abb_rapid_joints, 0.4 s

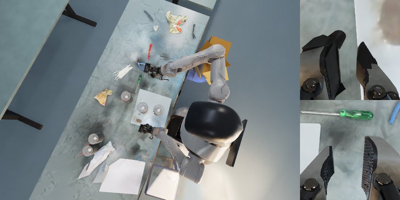R joints -6 -16 8 -118 -5 35 43, 493 -278 285, 67 12 -74, 17 -98 0, 26. L joints 97 -81 -61 -98 86 34 -27, 390 160 28, 78 10 -62, 8 -99 -6, 9. Camera 319 90 1424, 7 -14 -99, -92 -39 -1
T_ROB_R: MoveAbsJ [-6.1,-16.1,8.0,-117.7,-5.2,34.7,43.2], vmax, fine, tool0;
T_ROB_R: g_MoveTo 25.9;
T_ROB_L: MoveAbsJ [96.6,-81.3,-61.0,-98.0,85.5,34.2,-27.4], vmax, fine, tool0;
T_ROB_L: g_MoveTo 9.1;

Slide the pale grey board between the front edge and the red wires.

T_ROB_R: g_MoveTo 25.8;
T_ROB_L: MoveAbsJ [96.5,-81.5,-61.2,-97.0,85.0,33.9,-26.3], vmax, fine, tool0;
T_ROB_L: g_MoveTo 8.9;
